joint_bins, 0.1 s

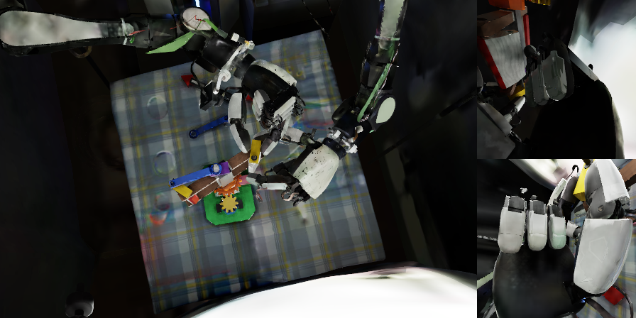R joints -21 -88 46 -118 -46 -50, 479 22 217, 82 -31 -47, -36 -93 -2, 14, tips 39 93 70, 40 53 76, 22 77 8, 37 76 -6, 51 75 -20. L joints 38 -78 99 33 -48 -34, 485 28 131, -41 -90 15, 91 -42 2, 59, tips 43 -113 70, 41 -28 72, 27 -70 9, 41 -69 -5, 55 -66 -17. Camera 666 -52 1104, -19 5 -98, 23 97 0

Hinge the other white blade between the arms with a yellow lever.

128 128 128 128 128 128 0 128 128 128 128 128 128 128 128 128 128 128 128 128 128 128 128 128 128 128 128 128 174 128 128 128 128 128 128 128 128 128 128 128 128 128 128 128
